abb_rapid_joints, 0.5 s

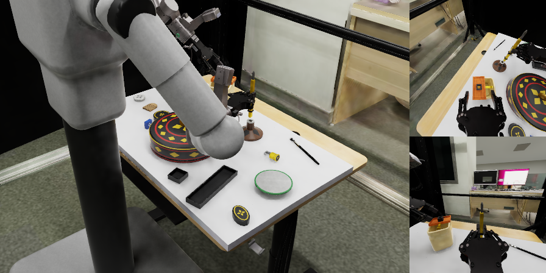R joints 24 33 -81 -83 31 -29 -50, 487 -81 153, 97 23 -1, 23 -97 -1, 10. L joints -27 34 30 -83 -9 35 -50, 525 136 153, 37 -62 -70, -85 -53 1, 65. Camera -359 -932 783, 51 66 -55, 79 -61 0
T_ROB_R: MoveAbsJ [24.1,33.0,-80.6,-82.6,31.3,-29.1,-50.5], vmax, fine, tool0;
T_ROB_R: g_MoveTo 9.8;
T_ROB_L: MoveAbsJ [-26.9,34.1,30.2,-83.1,-8.7,35.5,-50.1], vmax, fine, tool0;
T_ROB_L: g_MoveTo 65.4;

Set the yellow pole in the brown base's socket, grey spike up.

T_ROB_R: MoveAbsJ [23.9,31.4,-81.1,-78.2,31.1,-32.3,-49.2], vmax, fine, tool0;
T_ROB_R: g_MoveTo 0.0;
T_ROB_L: g_MoveTo 64.2;
